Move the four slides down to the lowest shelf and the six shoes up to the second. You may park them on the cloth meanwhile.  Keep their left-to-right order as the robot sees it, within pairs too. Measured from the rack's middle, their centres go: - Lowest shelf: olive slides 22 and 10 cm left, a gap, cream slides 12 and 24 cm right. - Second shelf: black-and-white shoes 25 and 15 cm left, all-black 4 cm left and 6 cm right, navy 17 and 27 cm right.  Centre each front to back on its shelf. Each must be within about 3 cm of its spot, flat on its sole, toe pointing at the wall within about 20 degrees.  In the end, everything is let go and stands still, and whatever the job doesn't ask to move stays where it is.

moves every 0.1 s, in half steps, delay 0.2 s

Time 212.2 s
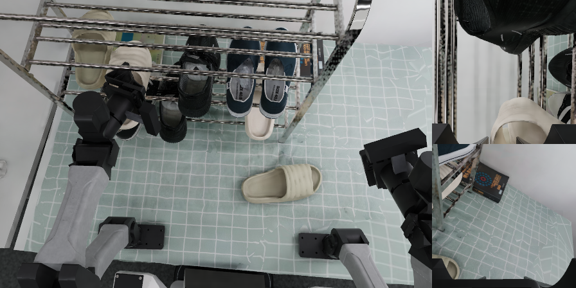C572 R594661294507559581588459523049 L445661350538522590499597477035

L500468513509496496487
L500474513507496497487
L500474513507496497488
L501484511503496496493
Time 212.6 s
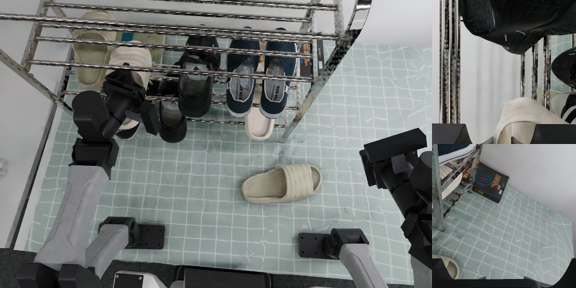C572 R594661294507559581588459523049 L445659351538520590499598479016

L501484511503496496493
L501484511503496496494
L501484511503496496495
L501484511503496496495
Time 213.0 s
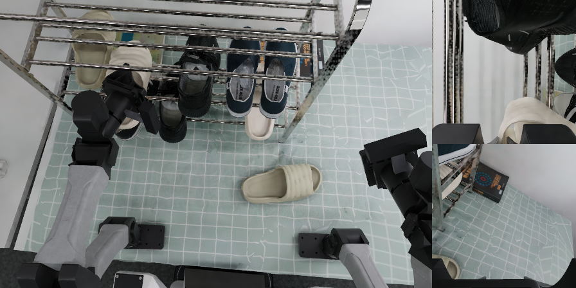C572 R594661294507559581588459523049 L445658351538519591499598480008

L499486503501496497492
L499488494499496498492
L499486483497498499492
L499484474
L498478468
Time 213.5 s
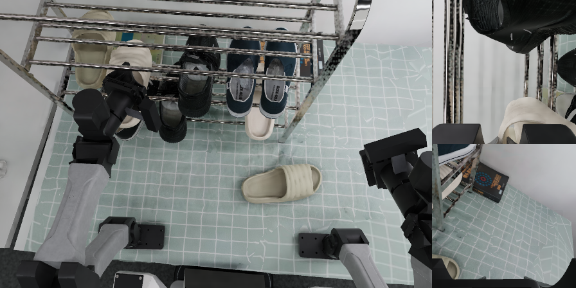C572 R594661294507559581588459523049 L445658352537519591500598479008

L499474465
L498478472
L496482482504502503492
L498482487506502504493
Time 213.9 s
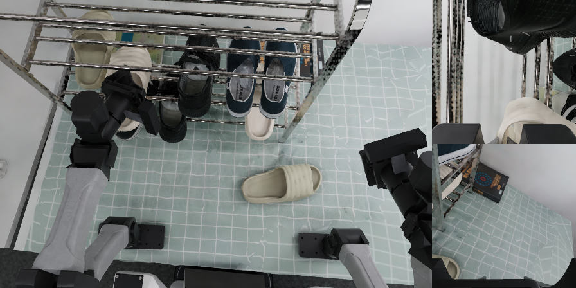C572 R594661294507559581588459523049 L445658349537521591501597477008

L499482489506502504492
L499482489505502502493
L498482490505500502493
L499482489506500504493
L499482489506500504493
L497482488505500502493
L497482488505502502493
L498482490505502502493
L499482489506502504493
L499482489506502504493
L499482489505500502493
L499482489505500502493
L499482489505500502493
L497482488506502504493
L498482490506502504493
L499482489506502504493
L499482489505502502493
L499482489505500502493
L499482489505500502493
L499482489506500504493
L497482488506502504493
L498482490506502504493
L499482489505502502493
L499482489505502502493
L499478478511500504493
L497474470515498504493
L500488438509496505493
L501510413500496504493
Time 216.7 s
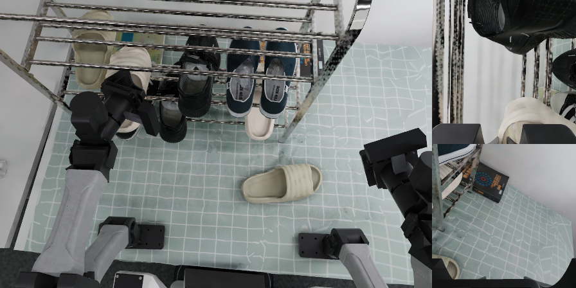C572 R594661294507559581588459523049 L445657348537521591501597477008

L512518384494498505493
L517522368488498503493
L526526357486504504493
L527534355485510505493
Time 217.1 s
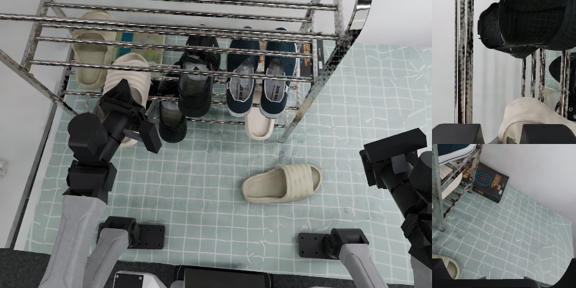C572 R594661294507559581588459523049 L447654335536518591500598480008

L525552360483518506493
L523566365479524508493
L527580379477530508493
L534584389479536508493
